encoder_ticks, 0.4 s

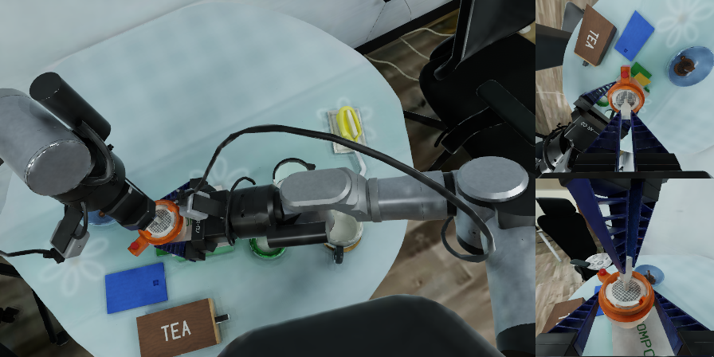R joints -68 -41 82 -95 13 -3 -13, 382 157 179, 20 94 -28, 98 -21 0, 86. L joints -82 67 -60 -99 100 87 -90, 385 164 237, -5 -12 -99, 80 59 -12, 18. Camera 148 7 867, 37 -9 -92, -23 -97 0
1270,1586,2979,965,2193,2009,1900,86,1112,2811,1366,925,3191,3039,1023,18

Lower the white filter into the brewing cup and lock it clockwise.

1270,1586,2979,965,2193,2009,1900,72,1101,2791,1342,889,3142,3040,971,3
